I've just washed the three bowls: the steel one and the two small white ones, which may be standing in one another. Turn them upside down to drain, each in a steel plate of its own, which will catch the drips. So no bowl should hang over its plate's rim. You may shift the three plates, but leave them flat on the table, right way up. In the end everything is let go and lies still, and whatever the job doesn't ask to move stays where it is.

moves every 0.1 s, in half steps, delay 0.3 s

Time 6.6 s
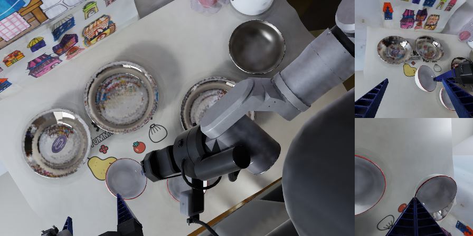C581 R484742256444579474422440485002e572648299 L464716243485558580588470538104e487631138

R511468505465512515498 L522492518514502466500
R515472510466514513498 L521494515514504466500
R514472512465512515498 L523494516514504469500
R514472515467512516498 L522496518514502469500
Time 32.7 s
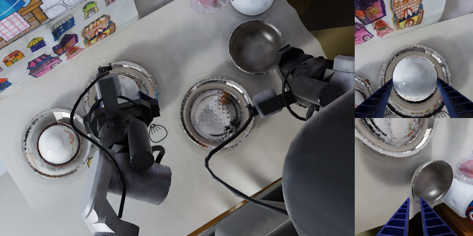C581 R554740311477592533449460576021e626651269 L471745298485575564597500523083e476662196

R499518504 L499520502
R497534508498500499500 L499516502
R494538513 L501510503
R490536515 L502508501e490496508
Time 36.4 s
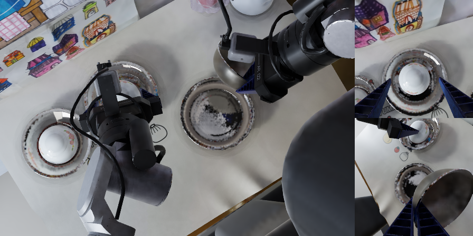C581 R530723295444581480511531594007e620653275 L472740299485575564597500523093e472661195

R471484482473524515493
R473486483471522514493
R474488485471522514493
R475492487471524514493
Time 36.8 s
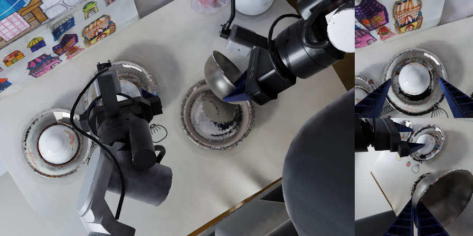C581 R523719290432569475522552583007e618655270 L472740299485575564597500523093e472661195

R476494488471524514493
R479496492471524514493
R480498494471524514493
R483502496471522514493
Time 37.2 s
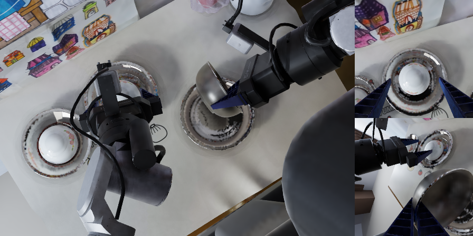C581 R517716287421555473528571565007e616657265 L472740299485575564597500523093e472661195

R487504498471522514493
R490508500471524514493
R492510502471524514493
R495512507470524511493e489504495
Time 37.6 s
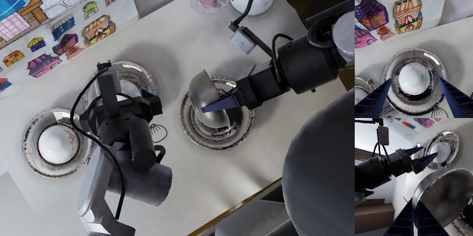C581 R513716285412541476528586543007e613659260 L472740299485575564597500523093e472661195

R499512509473520511493e492502504
R499512504483512507493
R498508503488508506493
R500504507491508506493
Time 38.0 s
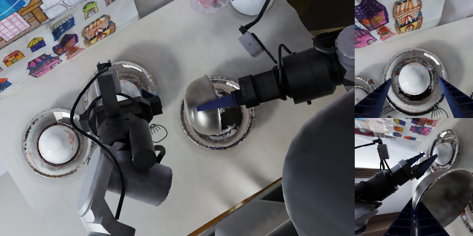C581 R511717286405527485524595519007e609660257 L472740299485575564597500523093e472661195

R502506508488510506493e500500510
R500506507488510506493e501500513
R502512504488508504493
R499504504493506503493
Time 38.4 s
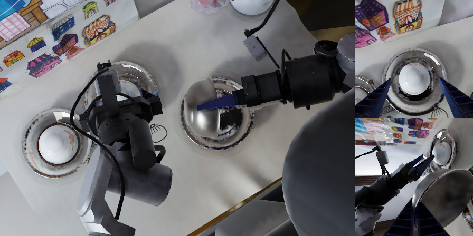C581 R511719287403521490520598508007e607661257 L472740299485575564597500523093e472661195

hold
hold
hold
hold
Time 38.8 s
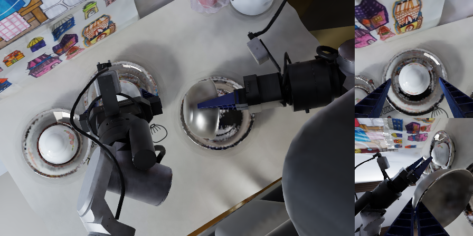C581 R511721288402518493518598501007e606661259 L472740299485575564597500523093e472660195

R502518501 L500480493
R504538501 L500460486
R504536501 L496442485
R501526503 L491432484
R499518502 L492442487
R498516499 L498472496
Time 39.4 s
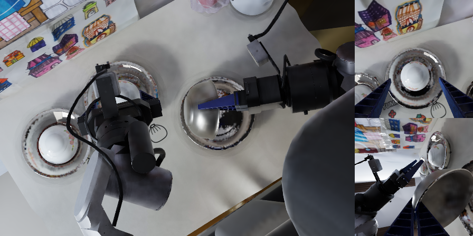C581 R512725288402518494518598502007e603662261 L472735296485576563597500523093e470660192

R500518500e486500527 L500494500
R500514500e487500525
R502518497
R513516495499498497514
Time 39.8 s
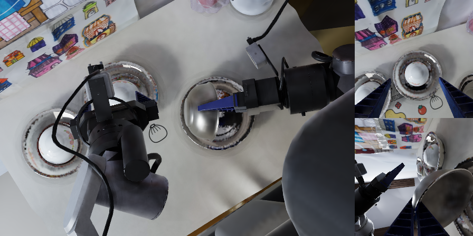C581 R512729288402517494517598501007e599662264 L471726294485576564597500523093e466658188

R523514494
R534518497498500492500
R534514500500500493495
R539516500501500488500
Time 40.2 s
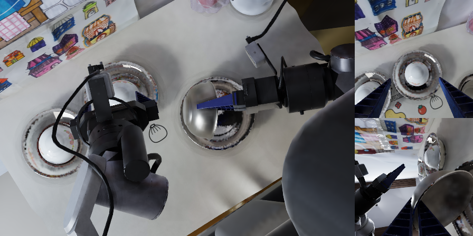C581 R512730289402516494516599501015e598662267 L471726294485576564597500523093e466658188

R542520500500500483504
R545524495502498477512
R545522495504498473509
R535512495503498468517
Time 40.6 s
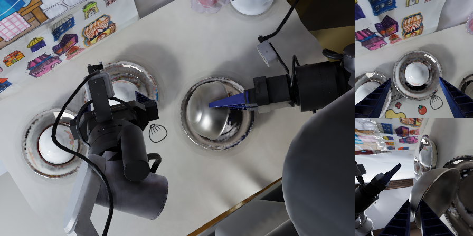C581 R519731290403522494522598501019e604661265 L470726294485576564597500523093e466658188

R522504496502498465514
R517504497504498466521
R515510496506498467515
R513514495506498467520
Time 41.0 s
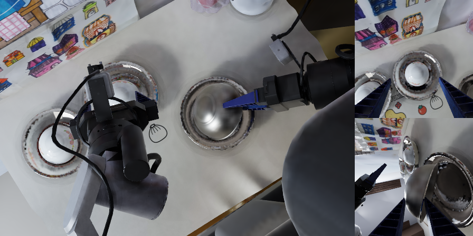C581 R527735290410543494543590501039e616657261 L471726294485576564597500523093e466658188

R512512494503498468514e530474552
R505510496503496468519e516480555
R501510496503494468513
R495506497503496468516
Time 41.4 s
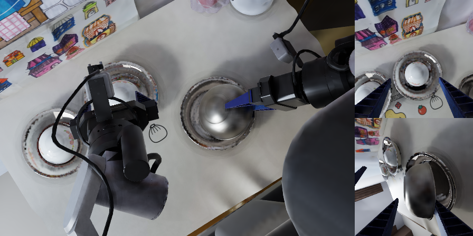C581 R531739290424565496565576503066e625652265 L471726294485576564597500523093e466658188

R494506498504498466511
R482502497503498482506
R475502497
R477512498
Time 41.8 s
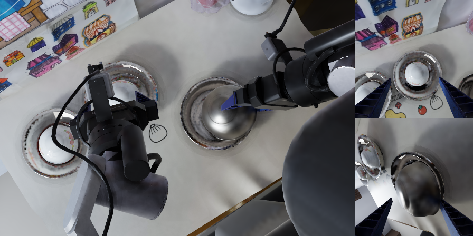C581 R533742290444583496583556505088e624651271 L471726294485576564597500523093e466658188

R475514497
R478512497
R484512499
R503506499
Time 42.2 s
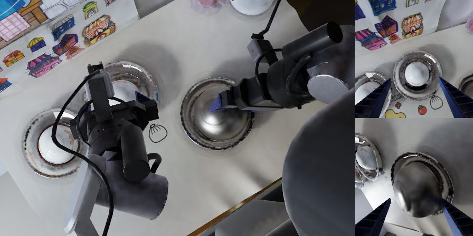C581 R528743289448585496585553506091e619654272 L471726294485576564597500523093e466658188

R520498502
R530488502
R531480504
R532464503
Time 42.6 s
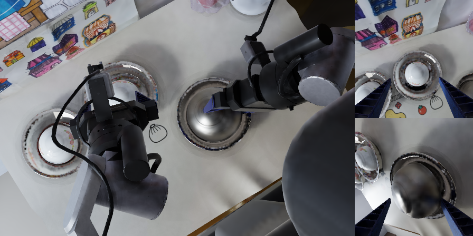C581 R526744289448585496585552506091e617655272 L471726294485576564597500523093e466658188

R530454502
R519462501
R513470502
R512472501
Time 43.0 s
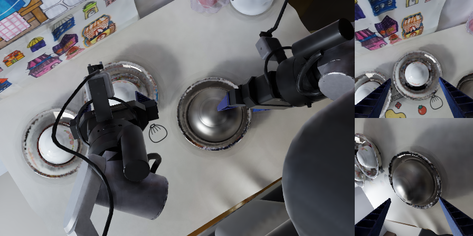C581 R533738289448585496585552506091e624652272 L471726294485576564597500523093e466658188

R510474502
R509478501
R507484500
R506488499
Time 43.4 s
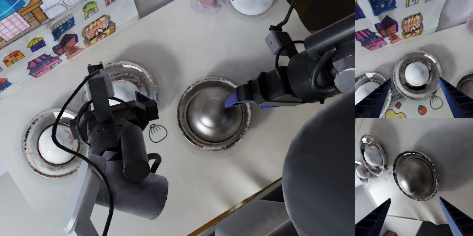C581 R535732290448585496585552506091e628649272 L471726294485576564597500523093e466658188

R507490500
R506490502
R504492501
R504492501
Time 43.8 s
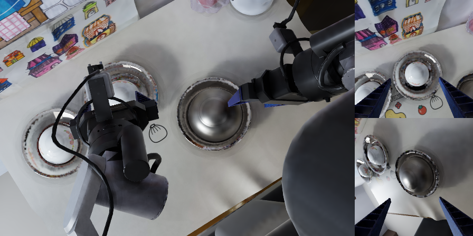C581 R536728290448585496585553506091e630647272 L471726294485576564597500523093e466658188

R506492502
R504496501
Re501502491
hold
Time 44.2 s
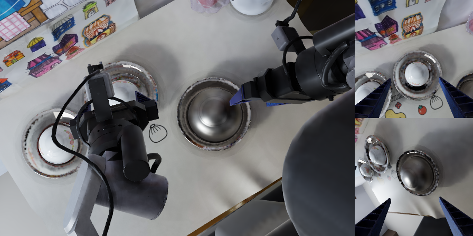C581 R537726290448585496585553506091e631646272 L471726294485576564597500523093e466658188

hold
hold
hold
hold
